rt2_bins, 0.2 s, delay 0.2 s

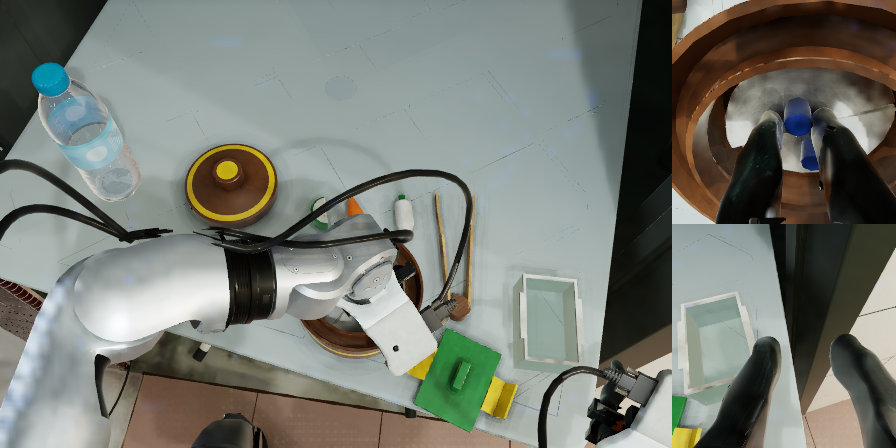R 230 -300 109, 82 -32 -47, -36 -93 0, 25. L 298 -41 65, 12 -6 -99, -63 76 -13, 15. Camera 88 -32 681, 43 5 -90, 11 -99 0

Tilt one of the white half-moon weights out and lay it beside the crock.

0 128 128 128 128 128 128 161 126 130 133 117 107 129 255
